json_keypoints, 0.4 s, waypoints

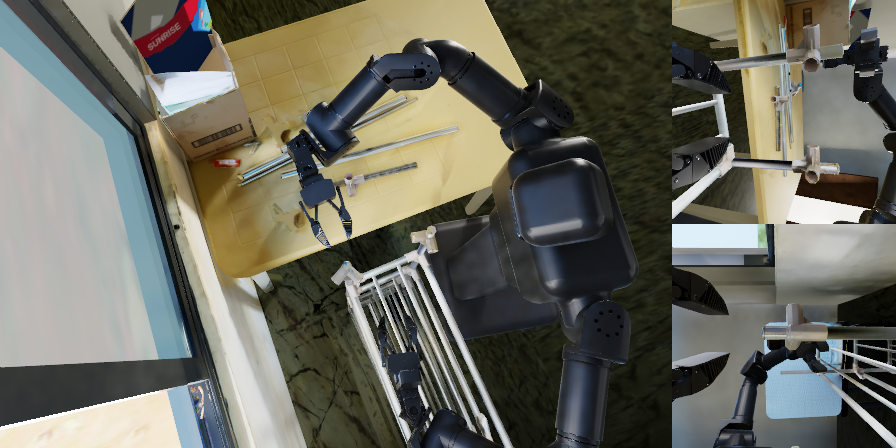R 481 -57 286, -23 96 -16, -97 -23 2, 43. L 365 133 98, -4 -98 -19, -100 4 0, 50. Camera 525 188 1382, -4 -25 -97, -98 17 0
{"right": {"points": [508.1, -172.6, 305.0, 511.3, -50.3, 285.1, 450.4, -64.5, 286.4]}, "left": {"points": [370.0, 250.7, 119.8, 329.7, 134.4, 97.6, 399.6, 131.3, 97.5]}}

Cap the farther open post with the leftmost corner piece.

{"right": {"points": [510.1, -182.2, 308.7, 514.3, -59.8, 288.3, 452.3, -73.9, 289.7]}, "left": {"points": [370.1, 250.6, 119.8, 329.9, 134.4, 97.6, 399.7, 131.3, 97.5]}}
